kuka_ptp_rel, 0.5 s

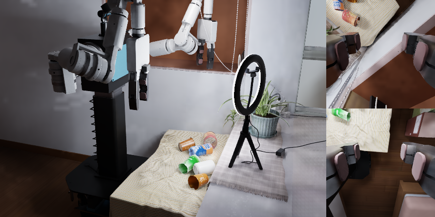R joints 3 54 63 -104 -57 -149 -93, 373 -411 464, -2 2 -100, 1 -100 -2, 101. L joints -15 101 54 68 85 -148 15, 463 416 455, -2 -1 -100, -71 71 1, 102. Camera 935 -1682 943, -32 88 -34, 94 34 0

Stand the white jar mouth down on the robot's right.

R: PTP_REL {A1 -0.83, A2 1.79, A3 -7.88, A4 -0.26, A5 -6.89, A6 8.43, A7 9.28}
L: PTP_REL {A1 -0.08, A2 -0.03, A3 -0.05, A4 0.07, A5 0.00, A6 -0.04, A7 0.00}
